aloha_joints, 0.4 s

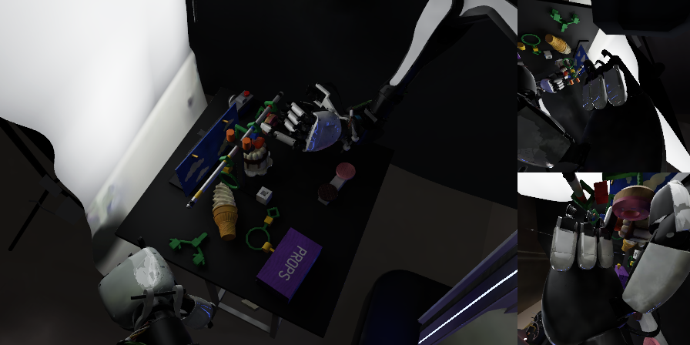R joints -61 -80 75 -10 86 -136, 478 -120 97, 84 28 -47, -11 -74 -66, 49, tips 35 108 72, 37 34 79, 22 74 7, 37 72 -7, 50 71 -23. L joints -18 -34 78 146 -45 -77, 457 319 203, -17 -55 -82, 95 -30 1, 76, tips 21 -122 80, 20 -20 83, 19 -76 9, 34 -74 0, 49 -77 -18. Camera 273 443 832, 21 -50 -84, -92 -40 0
[-0.306, -0.597, 1.369, 2.549, -0.786, -1.348, 0.81, 0.021, -0.122, 0.080, 0.020, -0.020, 0.083, 0.019, -0.076, 0.009, 0.034, -0.074, 0.000, 0.049, -0.077, -0.018, -1.067, -1.395, 1.313, -0.167, 1.499, -2.372, 0.52, 0.035, 0.108, 0.072, 0.037, 0.034, 0.079, 0.022, 0.074, 0.007, 0.037, 0.072, -0.007, 0.050, 0.071, -0.023]

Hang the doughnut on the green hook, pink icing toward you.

[-0.306, -0.597, 1.369, 2.549, -0.786, -1.348, 0.86, 0.021, -0.122, 0.080, 0.020, -0.020, 0.083, 0.019, -0.076, 0.009, 0.034, -0.074, 0.000, 0.049, -0.077, -0.018, -1.061, -1.415, 1.364, -0.169, 1.495, -2.344, 0.01, 0.035, 0.108, 0.072, 0.037, 0.034, 0.079, 0.022, 0.074, 0.007, 0.037, 0.072, -0.007, 0.050, 0.071, -0.023]
